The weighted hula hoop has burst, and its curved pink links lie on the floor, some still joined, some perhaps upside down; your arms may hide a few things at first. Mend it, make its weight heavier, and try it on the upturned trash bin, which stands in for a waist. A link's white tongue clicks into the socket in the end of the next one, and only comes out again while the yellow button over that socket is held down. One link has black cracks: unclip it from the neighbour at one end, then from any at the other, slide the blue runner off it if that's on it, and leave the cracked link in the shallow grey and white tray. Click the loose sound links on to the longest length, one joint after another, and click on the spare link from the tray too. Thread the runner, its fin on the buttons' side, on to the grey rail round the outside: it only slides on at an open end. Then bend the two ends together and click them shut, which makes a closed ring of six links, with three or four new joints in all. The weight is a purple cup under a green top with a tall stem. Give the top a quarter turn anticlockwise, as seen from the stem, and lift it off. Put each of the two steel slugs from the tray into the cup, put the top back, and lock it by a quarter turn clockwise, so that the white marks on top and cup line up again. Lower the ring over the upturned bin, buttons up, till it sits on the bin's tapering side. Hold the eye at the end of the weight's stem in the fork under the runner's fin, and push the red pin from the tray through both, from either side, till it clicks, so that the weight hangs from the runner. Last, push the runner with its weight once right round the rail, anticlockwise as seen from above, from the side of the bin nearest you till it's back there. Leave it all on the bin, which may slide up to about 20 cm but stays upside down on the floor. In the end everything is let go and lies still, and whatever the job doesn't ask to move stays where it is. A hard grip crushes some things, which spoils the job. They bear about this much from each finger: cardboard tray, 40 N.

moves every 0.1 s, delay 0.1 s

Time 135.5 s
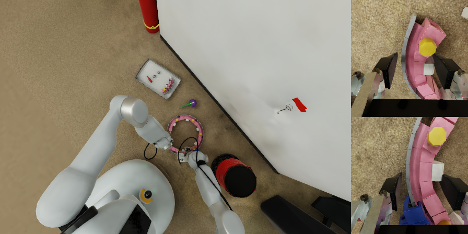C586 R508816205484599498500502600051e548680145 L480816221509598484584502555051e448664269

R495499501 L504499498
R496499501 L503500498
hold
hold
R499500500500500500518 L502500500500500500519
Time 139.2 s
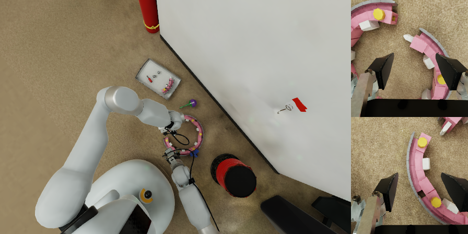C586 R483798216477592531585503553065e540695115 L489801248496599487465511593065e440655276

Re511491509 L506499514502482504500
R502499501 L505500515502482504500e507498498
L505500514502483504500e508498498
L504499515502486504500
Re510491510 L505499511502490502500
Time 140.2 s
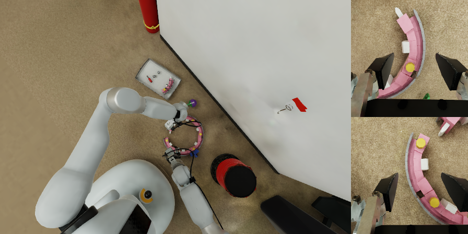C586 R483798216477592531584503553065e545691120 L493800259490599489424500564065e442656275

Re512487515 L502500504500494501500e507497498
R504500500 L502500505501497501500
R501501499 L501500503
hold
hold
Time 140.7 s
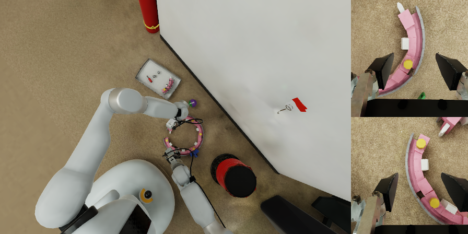C586 R483798216477592531584503553065e547688123 L493800260490599488420499560065e443656274

hold
hold
hold
hold
hold
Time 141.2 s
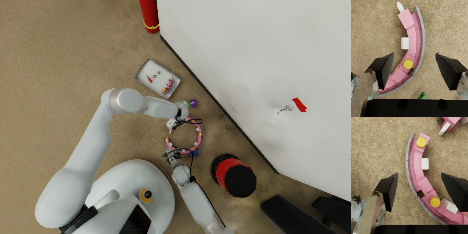C586 R483798216477592531585503553065e547688123 L493800260490599489420499560065e443656274

R499505501501499500500 L500505498
R498511502501498500500 L499510497
R497521502501497500500 L497521494
R496526504501497500500e496501520 L495526494
R498521500500498500500e498498519 L495520496
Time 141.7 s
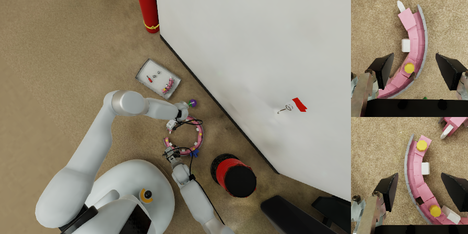C586 R481805218475591533583503556065e545689127 L493807259490599488420499561065e445659272

R502516502 L497516498
R501515504 L499515499
R496514503500499499500 L498515497
R496513501 L497512498
R497509499 L498508498
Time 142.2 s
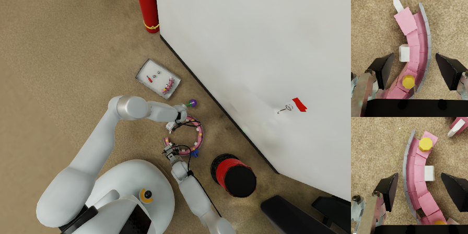C586 R481811221476591533582501557065e543690133 L492814258490599489420498560065e446665269

R498507500e499499508 L498506498
R498507500e499499509 L499506498
R500507502 L498507498
R500507502 L498507498
R499505500 L498505498
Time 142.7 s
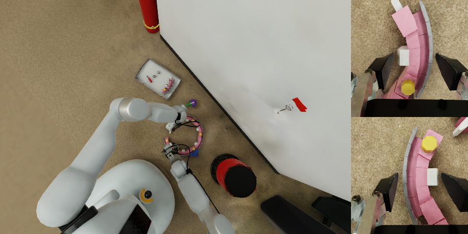C586 R480815222476591533582500558065e541691136 L492816258490599489420498560065e447667268

R497504499500500501480 L499504498500500500480
R498504499500500501480 L499503498500500500480e505500498
R498503498499500500463 L499502498500500500463e505499498
R498501498499500500473 L500501501500501500473
R499501498500500500476 L501500501500500500476
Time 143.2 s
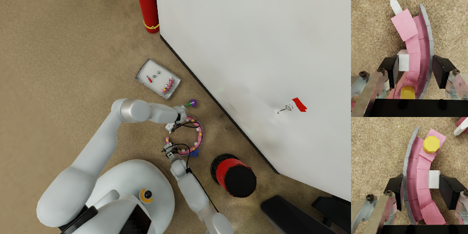C586 R480815222476591533582501557047e541691137 L491817257489599489420498561046e448667267

R499501498500500500476 L501500501500500500476
R499501498500500500476 L501500500500500500476
R499501498
R499501498
R499501498
R499501498
R499501498
R499501498
R499501498
R499501498
R499501498
R499501498
R499501498
R499501498
R499501498
R499501498
R499501498
R499501498
R499501498
R499501498
R499501498
R499501498
R499501498
R499501498
R499500499 L500499499
R499498499 L499498499
R500496500501500501490 L494497497500497499490
R500495501 L489497496501494499490
R499496502 L491498497500496500490
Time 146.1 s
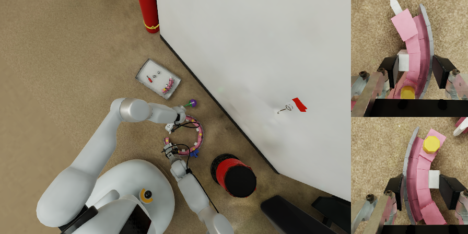C586 R480815221475591534582501557047e541691136 L490817256490599489419498558046e447667268

R499496504 L495498497500498500490
R500497504 L495498497500497500490
R500497504 L493498497500496500490
R500497504 L493499498500496500490
R500497504 L495499499
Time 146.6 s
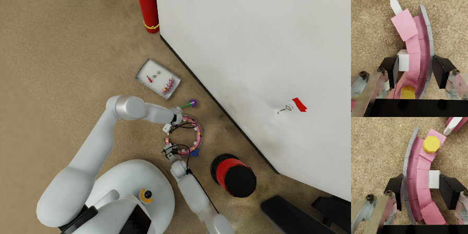C586 R479815221475591534582501557047e541691136 L486816254490599488415498553046e444666270

R500497504 L495499499501498500490
R500498503 L494499498501497500490
L494499498
L497499500
hold
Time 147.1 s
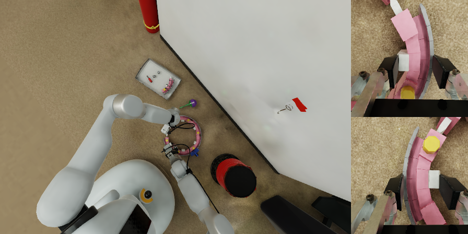C586 R479814222475591534582501557047e541691136 L484816253490599488414498551046e442665271

hold
L500500502
L500500502
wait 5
L499500499501499500490
L498499498501498500490
L497499492500497501490
L497499488500496501490
